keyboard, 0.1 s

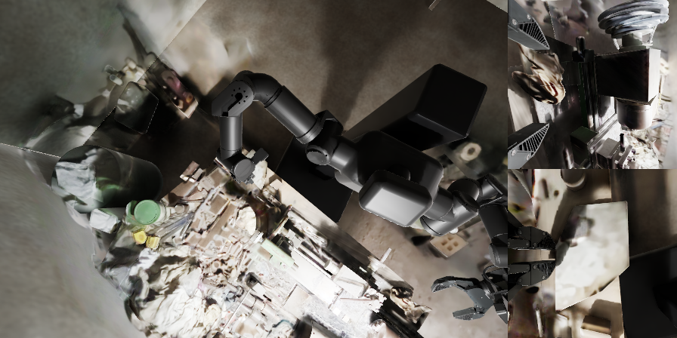R -26 1167 113, 1 100 -3, 71 -3 -70, 18. L 678 944 -367, -63 60 -50, -63 -1 78, 108. Camera 1176, 1 99 14, 100 -1 0

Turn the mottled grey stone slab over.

R> d3 w4
